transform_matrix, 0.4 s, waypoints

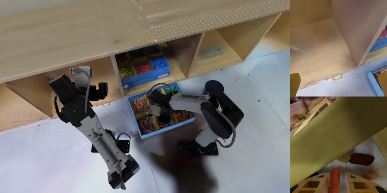R 160 -53 20, 3 4 -100, 97 -26 2, 17. L 192 279 319, 84 2 -55, 2 -100 -2, 94. Camera -177 30 872, 49 3 -87, 3 -100 -2
right matrix: 0.257 0.966 0.029 0.160 0.965 -0.258 0.039 -0.053 0.045 0.018 -0.999 0.020; gripper: 0.017
left matrix: 0.549 0.016 0.836 0.192 -0.009 -1.000 0.025 0.279 0.836 -0.021 -0.549 0.319; gripper: 0.094

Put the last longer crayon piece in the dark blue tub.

right matrix: 0.419 0.905 0.072 0.166 0.908 -0.419 -0.004 -0.054 0.027 0.067 -0.997 0.023
left matrix: 0.548 0.015 0.836 0.192 -0.010 -1.000 0.025 0.279 0.836 -0.022 -0.548 0.319
